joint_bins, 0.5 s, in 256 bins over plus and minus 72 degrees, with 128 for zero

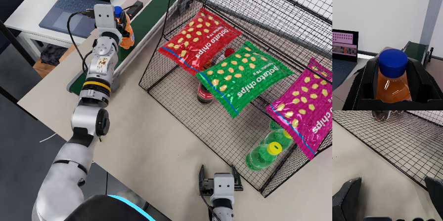R joints 2 -18 7 -20 3 25 20, 301 -75 18, 80 48 -35, 55 -83 12, 82. L joints -68 38 25 65 -4 4 0, 472 406 226, 88 48 -2, 48 -88 2, 30. Camera 103 -24 684, 36 25 -90, 57 -82 0

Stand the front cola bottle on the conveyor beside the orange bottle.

128 128 128 128 128 128 128 255 128 129 128 128 129 129 128 178
